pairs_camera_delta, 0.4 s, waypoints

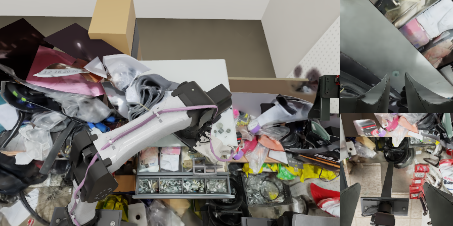R 403 1 554, -1 -2 100, 100 2 1, 87. L 30 64 688, 1 44 90, -64 69 -33, 19. Camera 1953, 1 -47 -88

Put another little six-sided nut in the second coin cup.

R: position x=+0 y=+0 z=+0 rotation rx=+0.1 ry=+0.0 rz=+0.0 | L: position x=+0 y=+2 z=+5 rotation rx=+0.6 ry=+0.7 rz=+0.0 grip=-6
